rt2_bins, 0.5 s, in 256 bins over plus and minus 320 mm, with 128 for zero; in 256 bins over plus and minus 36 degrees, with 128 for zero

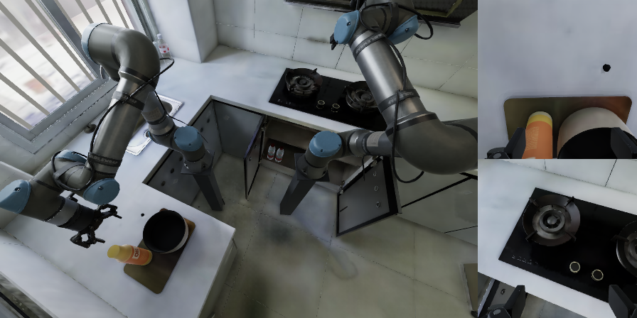R 367 -364 417, 48 2 -88, 1 -100 -1, 88. L -405 522 157, -5 -24 -97, 95 -31 3, 88. Camera -506 6 881, 52 7 -85, 8 -100 -4

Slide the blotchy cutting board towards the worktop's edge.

0 128 128 128 128 128 128 0 129 122 83 169 121 127 0
